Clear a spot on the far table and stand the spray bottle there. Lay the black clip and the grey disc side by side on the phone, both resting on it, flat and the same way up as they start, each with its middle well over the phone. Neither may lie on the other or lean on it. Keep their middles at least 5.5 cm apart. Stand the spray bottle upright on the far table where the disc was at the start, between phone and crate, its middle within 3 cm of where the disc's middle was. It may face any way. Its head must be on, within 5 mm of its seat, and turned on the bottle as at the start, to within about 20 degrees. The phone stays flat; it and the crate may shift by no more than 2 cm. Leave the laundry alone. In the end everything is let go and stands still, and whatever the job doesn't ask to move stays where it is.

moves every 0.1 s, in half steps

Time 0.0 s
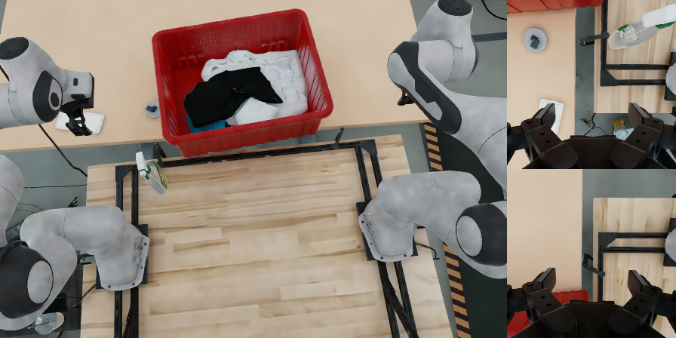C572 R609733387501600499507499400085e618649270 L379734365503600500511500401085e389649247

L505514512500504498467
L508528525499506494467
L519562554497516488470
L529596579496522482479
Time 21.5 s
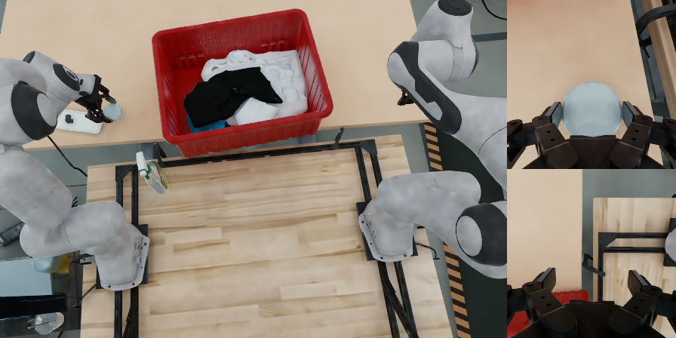C572 R609733387501600499507499400085e618649270 L365791402538592498493500400070e374653323

L348504474498522502490
L371520484498520502490
L392536492498516502490
L428552500496512502490
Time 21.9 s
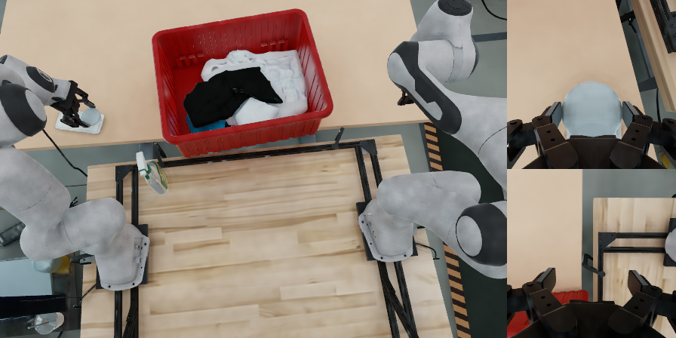C572 R609733387501600499507499400085e618649270 L347792398537593497486502401070e369654323

L455560504496510500490
L473554508496508502490
L481544510496506502490
L481532514
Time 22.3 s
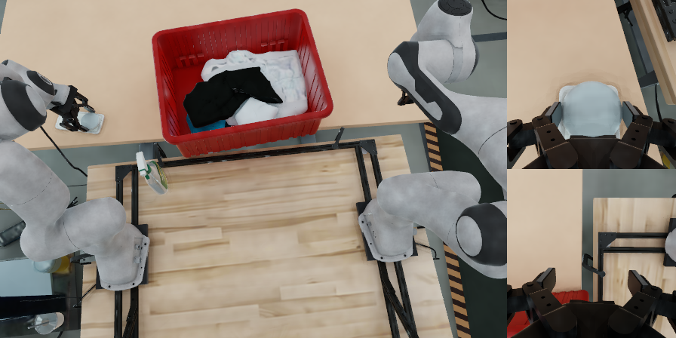C572 R609733387501600499507499400085e618649270 L345797397538592494484500401070e366657327

L481522514
L481516514
L481514514
L483514513
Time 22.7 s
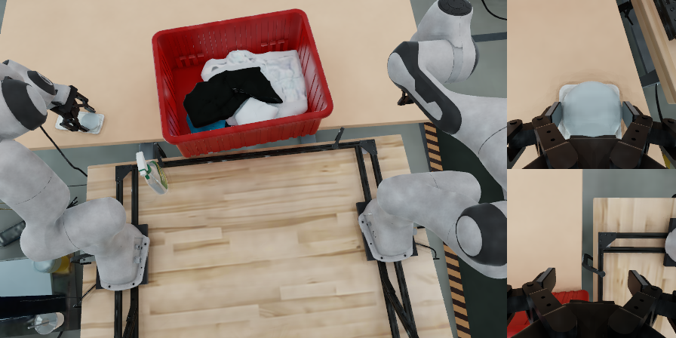C572 R609733387501600499507499400085e618649270 L345798397538592494484500401070e366658328

L483514513
L483514511
L485512507
L490508503
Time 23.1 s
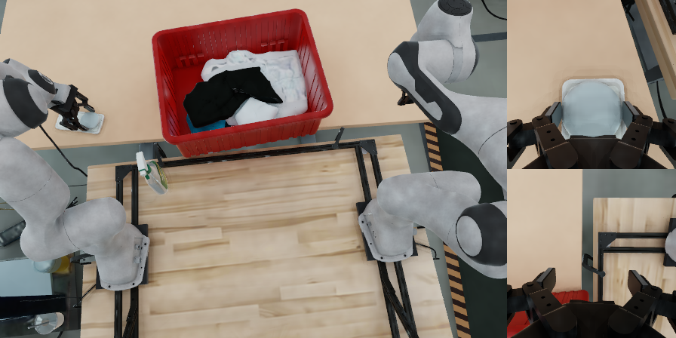C572 R609733387501600499507499400085e618649270 L343800399537593493483500401070e365659330

L494504499
hold
L500496498
L500494498
L500494498
L502494498
L502496498
L502496498
L502496498
L502496498
L502496498
L502496496
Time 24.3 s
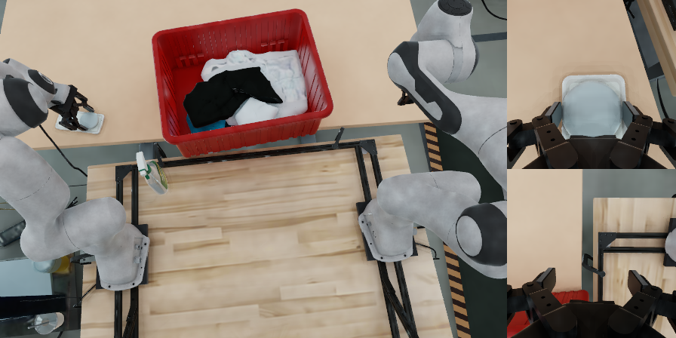C572 R609733387501600499507499400085e618649270 L342800399537593493483500402070e365660330

L502496496
L502498496
L503500494
L503500494
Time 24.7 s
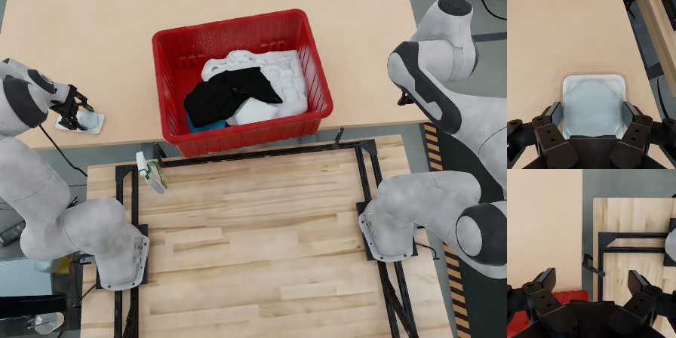C572 R609733387501600499507499400085e618649270 L342800399537593493483500402070e365659330

L503500494
hold
hold
hold
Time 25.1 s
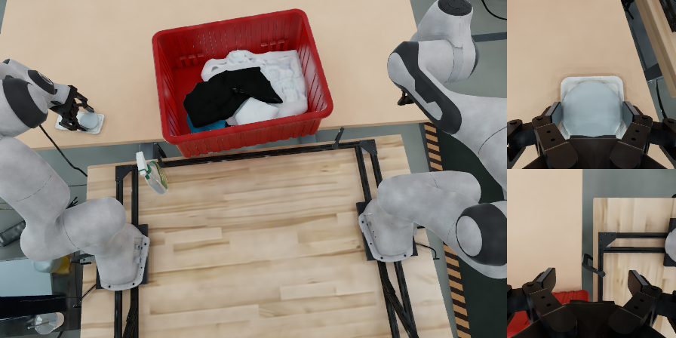C572 R609733387501600499507499400085e618649270 L343800398537593493483499402070e365659330

hold
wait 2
L500502502500500500515
L500502502500500500515
L500502502500500500515
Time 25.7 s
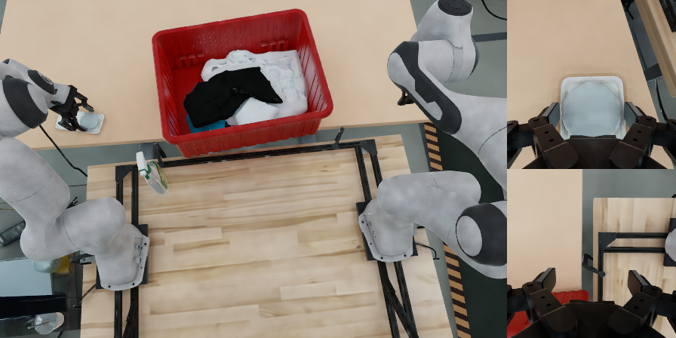C572 R609733387501600499507499400085e618649270 L343800398537593493483500402079e365659330

L500502502500500500510
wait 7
L500486502
L500470502
L511436489501500494500
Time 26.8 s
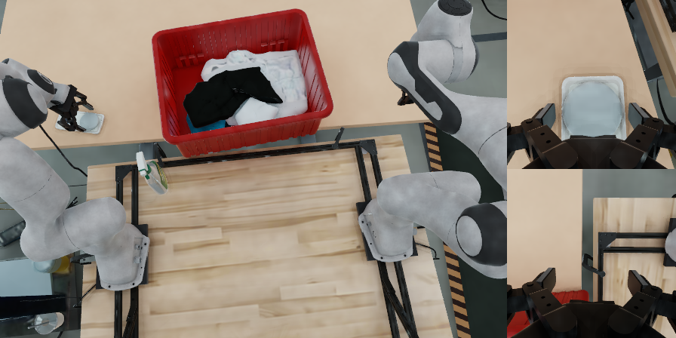C572 R609733387501600499507499400085e618649270 L342799399537593493483500402085e365658329

L524404474497500488500
L558398431495500471500
L588404395492498459500
L610418367491498449500
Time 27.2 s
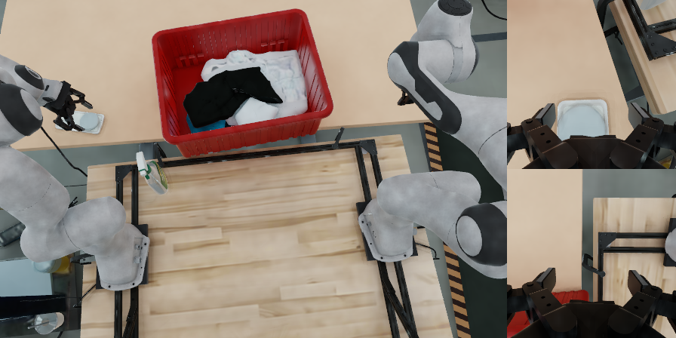C572 R609733387501600499507499400085e618649270 L350786391549587490482498402085e367653321

L623430356493498443500
L629434357493498441500
L631434359495496441500
L629432363495496441500
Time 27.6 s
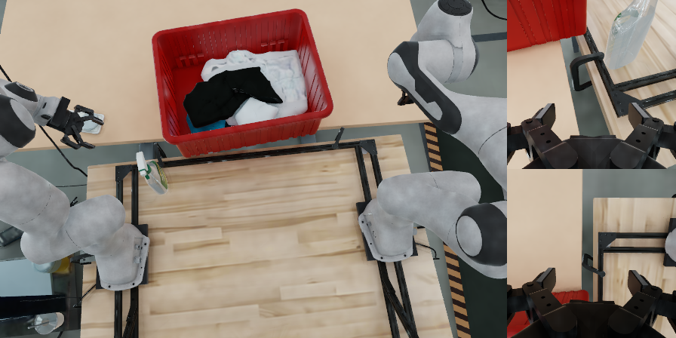C572 R609733387501600499507499400085e618649270 L367778370571568484481497402085e369648311

L628430367495496441500
L622430370495496443500
L620432376497494444500
L604438393498494452500
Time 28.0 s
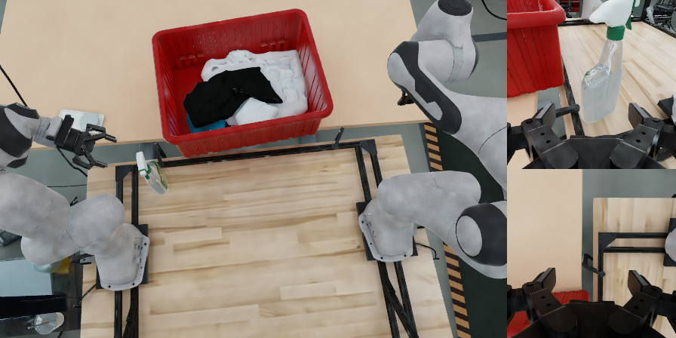C572 R609733387501600499507499400085e618649270 L385770350587545481480497402085e371645304

L590446410498492458500
L566456436501492468500
L550464456502492476500
L530472481503494484500
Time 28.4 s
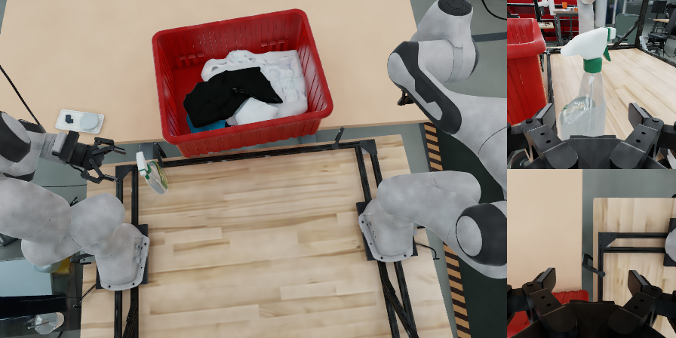C572 R609733387501600499507499400085e618649270 L395765339593530481480498402085e372644301

L516478495503494490500
L508482503505494494500
L503484506505494494500
L503484506504494496500
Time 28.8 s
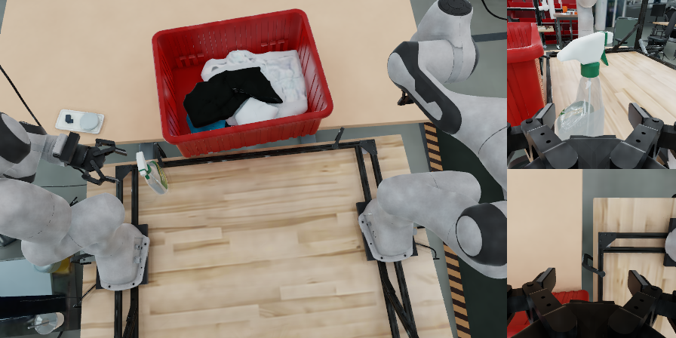C572 R609733387501600499507499400085e618649270 L396764338594529481481498402085e372644300

L503484506504494496500
L504488504502496496500
L502492502
L502496500
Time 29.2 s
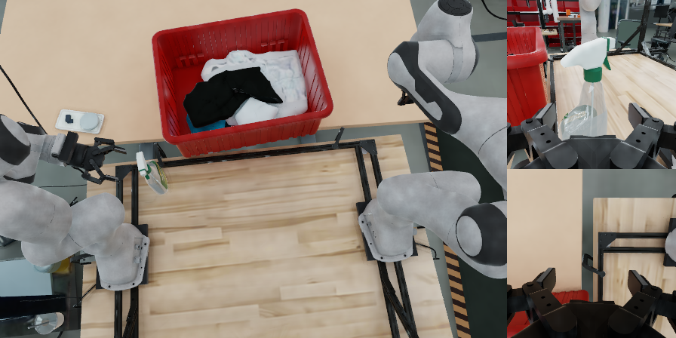C572 R609733387501600499507499400085e618649270 L396763339595528483483500402085e373644299

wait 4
L516506497
L533512495
L565522488
L592534482
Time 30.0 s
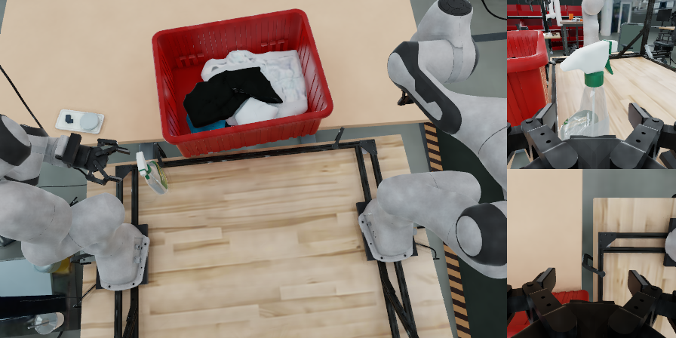C572 R609733387501600499507499400085e618649270 L401763339596525485484500401085e373643299

L598540481499504506500
L592540478501504506500
L568532482501504506500
L547524488501502506500
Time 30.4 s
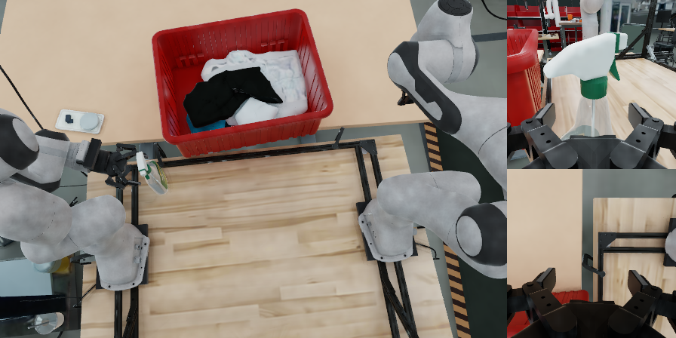C572 R609733387501600499507499400085e618649270 L414767336596524484484500401085e376643300

L525518494501502508500
L512514499501502508500
L506512501501502508500
L504512500501504506500
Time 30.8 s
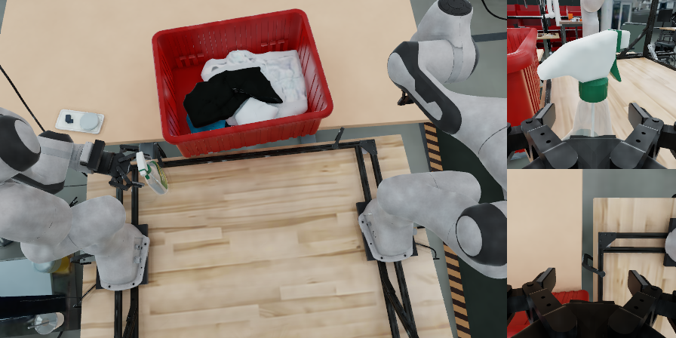C572 R609733387501600499507499400085e618649270 L415768335596525485484500401085e377643300

L504512500501504506500
L504512498501504506500
L504510498499502506500
L504506500
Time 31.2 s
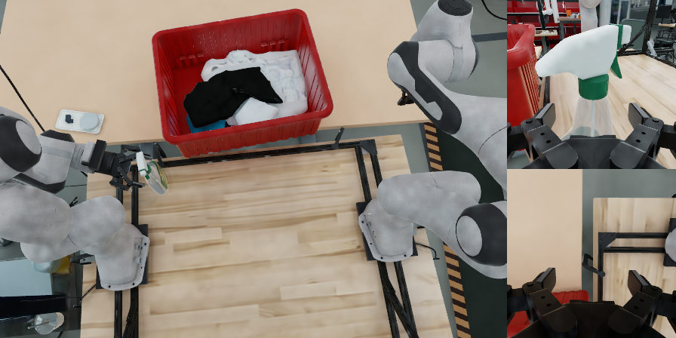C572 R609733387501600499507499400085e618649270 L416769335595527484483500401085e377643300

hold
hold
hold
hold
hold
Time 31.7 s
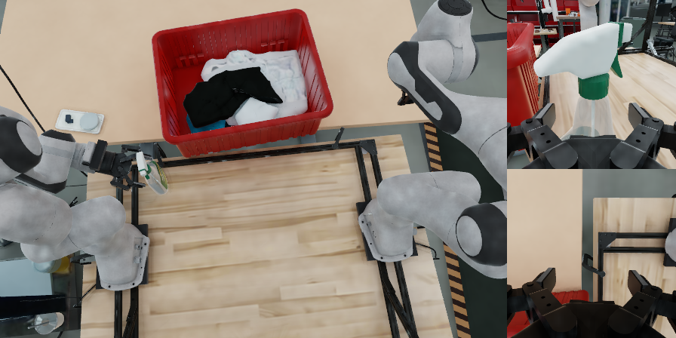C572 R609733387501600499507499400085e618649270 L416769335595528484483500401085e378643300

L500498500498500500460
L500498500500500500460
L500500500500500500460
L500500500500500500460
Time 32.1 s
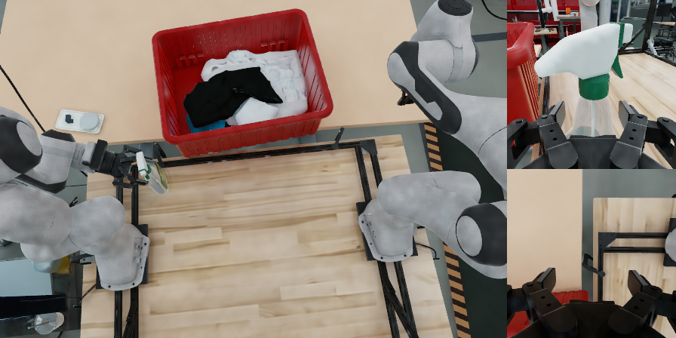C572 R609733387501600499507499400085e618649270 L416769335595528484483500401058e378643299

L500500500500500500460
L500500500500500500460
L500500500500500500460
L500500500500500500460
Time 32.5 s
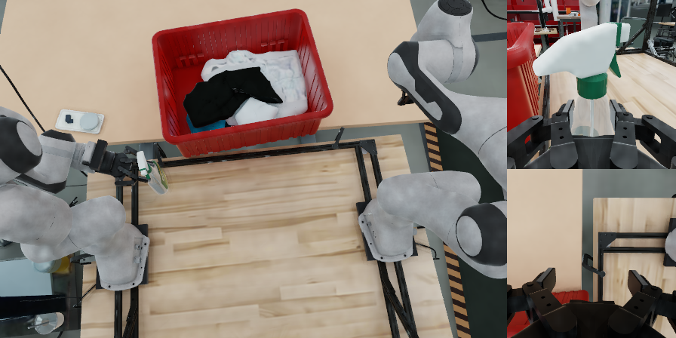C572 R609733387501600499507499400085e618649270 L416769335595528484483500401041e378643299

L500500500500500500460
L500500500500500500460
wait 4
L500482500
L500466500
L498424504
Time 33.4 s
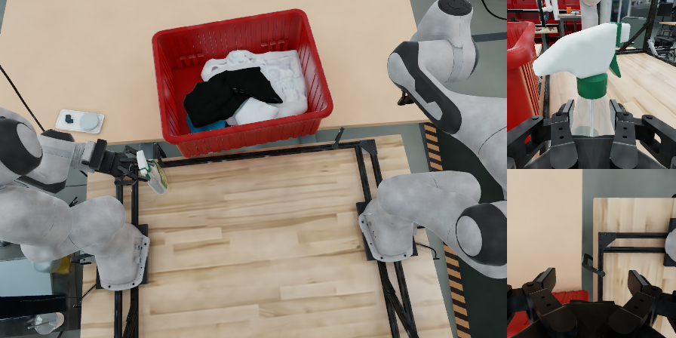C572 R609733387501600499507499400085e618649270 L416768336595528484484499401041e379642297

L499386506
L492378547502492498490
L482384591504482500490
L474418638504472498490
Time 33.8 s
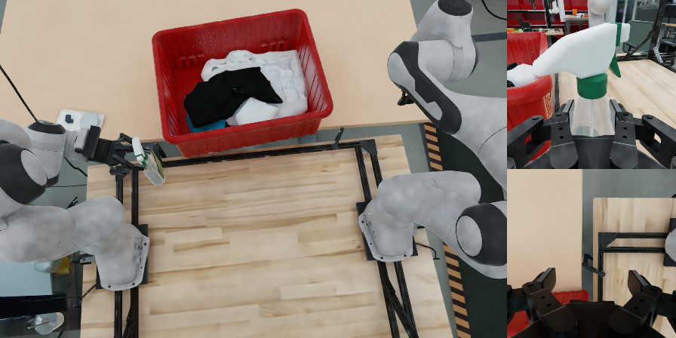C572 R609733387501600499507499400085e618649270 L416754344595529489489499401041e384641285

L469448668502468496490
L467474684501468494490
L469496694498468496490
L470510700496468496490
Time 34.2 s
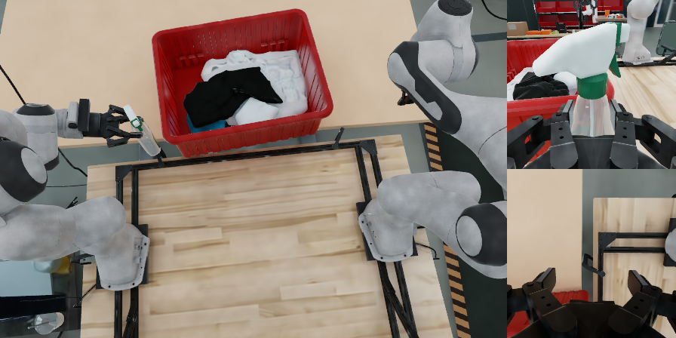C572 R609733387501600499507499400085e618649270 L412747369595529509509502400041e383641288

L472516702496470496490
L472520698496470496490
L472522696496470496490
L475536666496476496490
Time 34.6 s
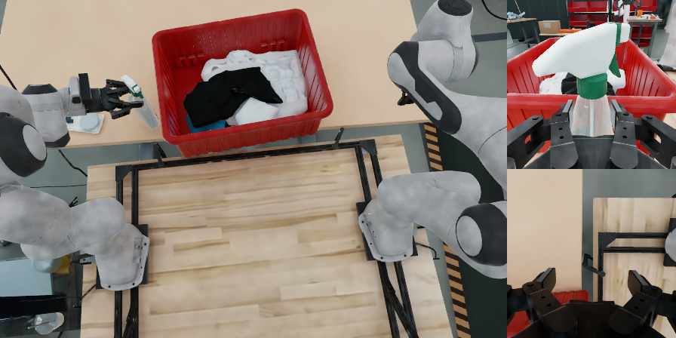C572 R609733387501600499507499400085e618649270 L408748396592529526527502404041e379643301

L480550637498482496490
L484564591498490496490
L487570559
L489562535
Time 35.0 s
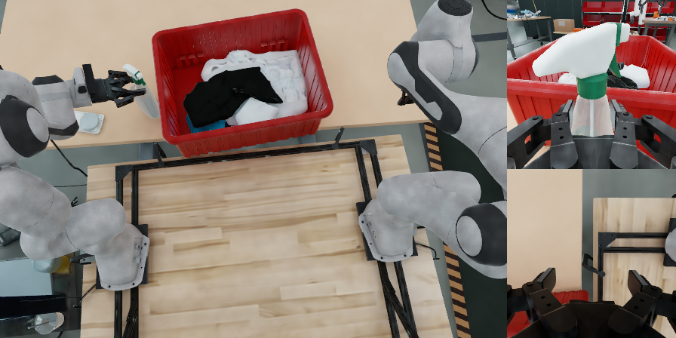C572 R609733387501600499507499400085e618649270 L407754408591528532533499406041e376647312

L492550523
L492532519
L492520517
L492514517
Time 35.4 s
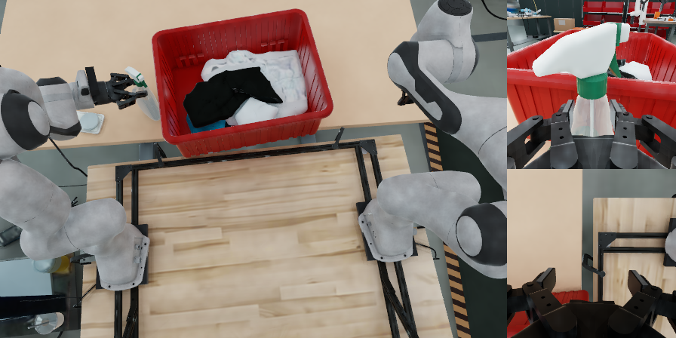C572 R609733387501600499507499400085e618649270 L407758409591528531533498406041e375649316

L492510517
L495512516
L495512514
L495510510
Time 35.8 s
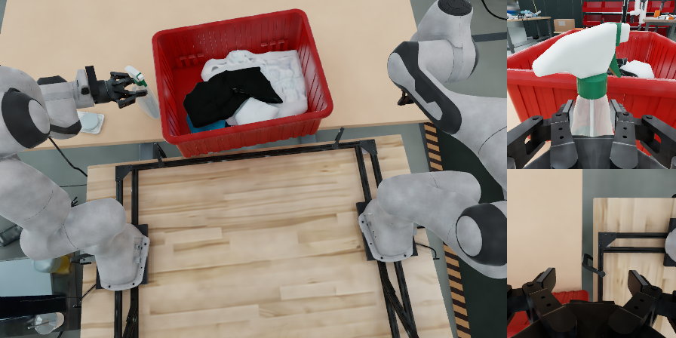C572 R609733387501600499507499400085e618649270 L406759410591528532533500406041e374649317

L497506506
hold
hold
L500502496
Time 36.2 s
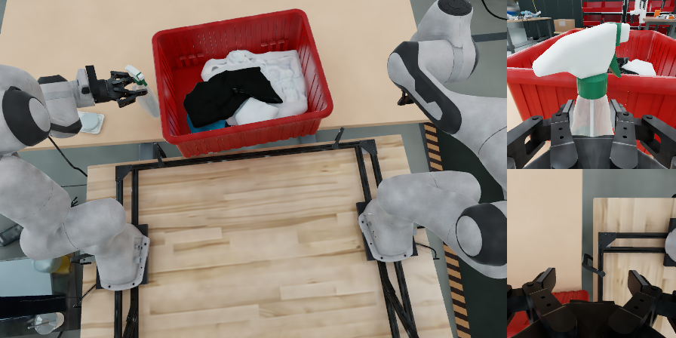C572 R609733387501600499507499400085e618649270 L406759411591527532533500406041e374650318

L500500496
L500500496
L500500496
L500500496
L500500496
L500500496
L500500496
L500500496
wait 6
L500500496498500500540
L500500496498500500540
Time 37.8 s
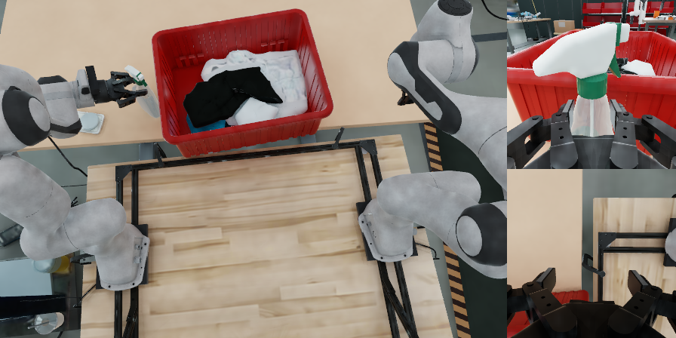C572 R609733387501600499507499400085e618649270 L406759411591527532533500405044e374650318

L500500498500500500540
L498498500500500502537
L498496504500500502528
L498496504500500502519
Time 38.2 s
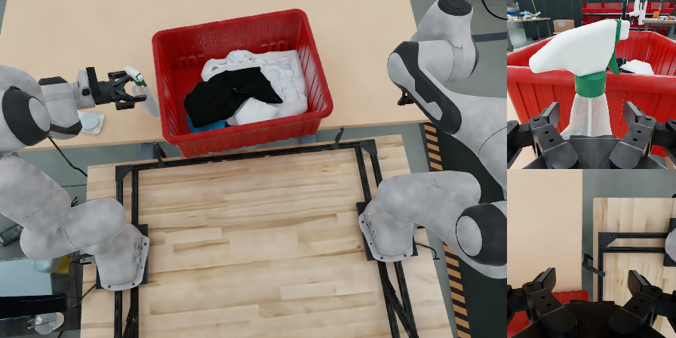C572 R609733387501600499507499400085e618649270 L406760410591527531533500405079e374650318

L498496504500500502510
L498496504
L498496504
L498496504
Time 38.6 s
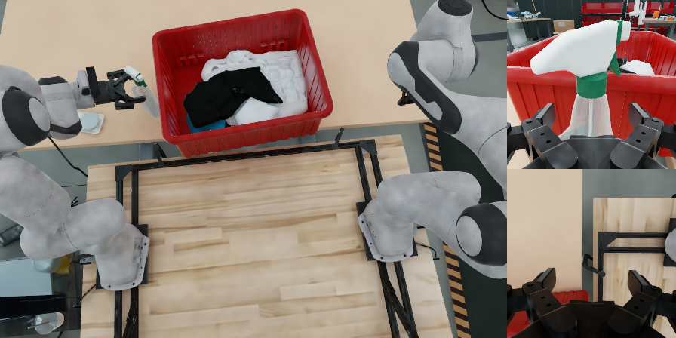C572 R609733387501600499507499400085e618649270 L406760411591527531533500405085e374650318

L498496502
hold
hold
hold
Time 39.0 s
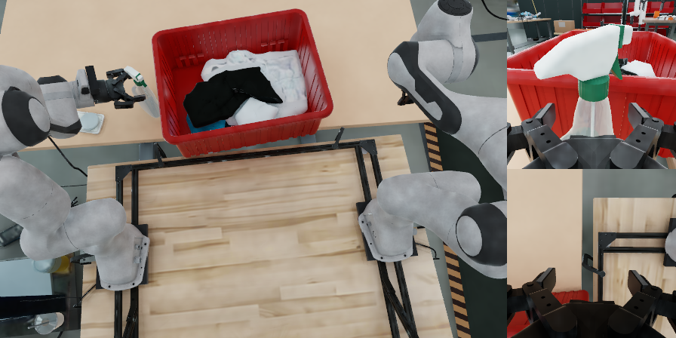C572 R609733387501600499507499400085e618649270 L406759411591527532533500406085e374650318

hold
L487498493
L471494489
L438482478
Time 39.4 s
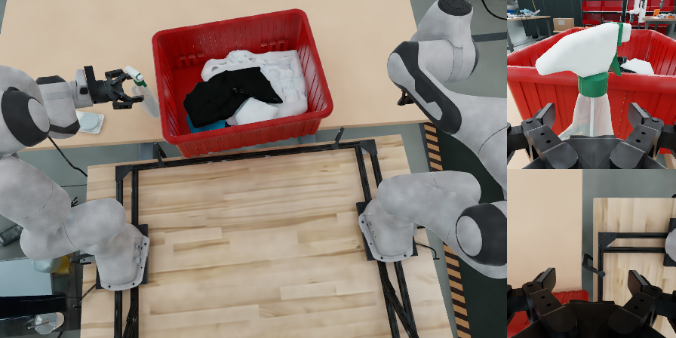C572 R609733387501600499507499400085e618649270 L404759410591529531533500405085e373650317

L409470468
L395460462
L393456460
L420464469
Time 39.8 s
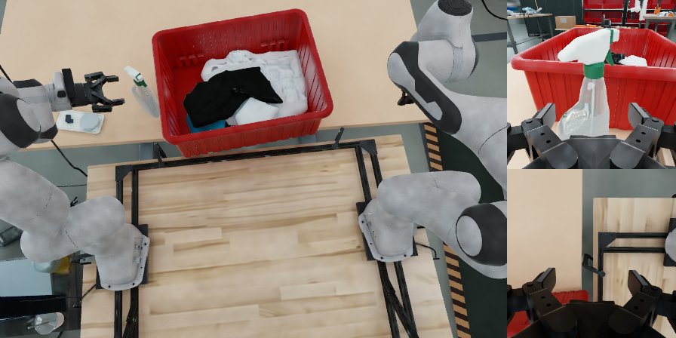C572 R609733387501600499507499400085e618649270 L388755405590530532534500406085e371648314

L446472477503502494500
L479482488503504494500
L499490494501504494500
L508492499500504496500
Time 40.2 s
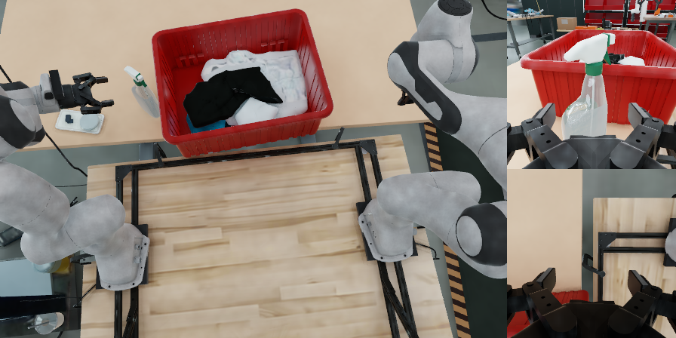C572 R609733387501600499507499400085e618649270 L382753403590529533534500406085e369648312

L508494499
L508494499
L508494499
L506496501
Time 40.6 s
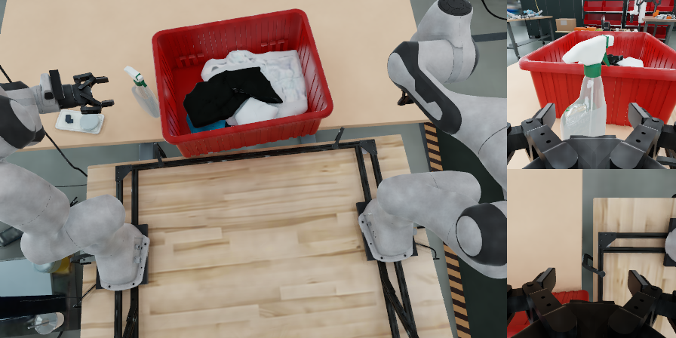C572 R609733387501600499507499400085e618649270 L383753403590529532533500406085e369648312

L504498500
hold
hold
hold
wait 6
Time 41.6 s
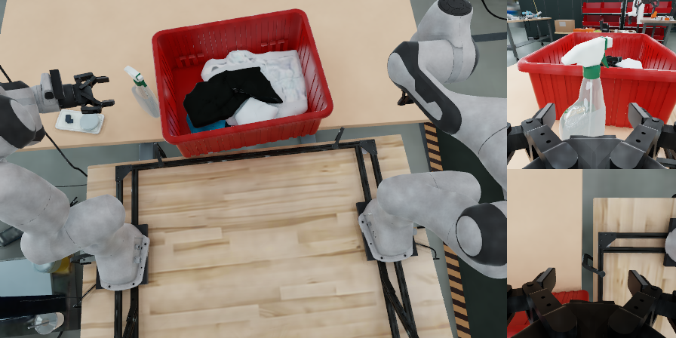C572 R609733387501600499507499400085e618649270 L383752403591528531533500405085e369648312

hold
hold
hold
hold
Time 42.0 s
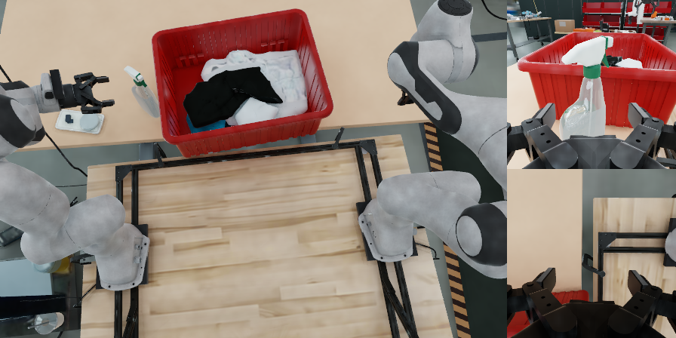C572 R609733387501600499507499400085e618649270 L383753403591528531533500405085e369648312

hold
hold
hold
hold
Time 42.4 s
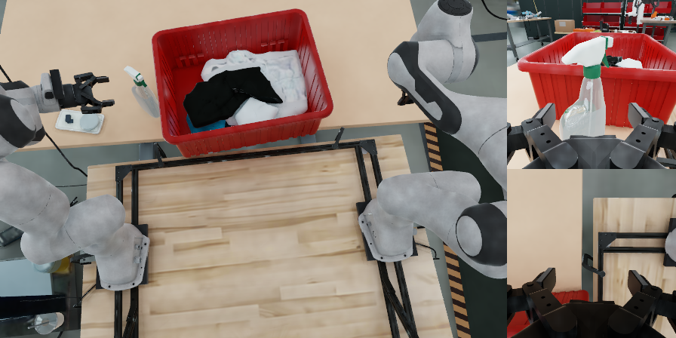C572 R609733387501600499507499400085e618649270 L383753403591528531533500405085e369648312

done
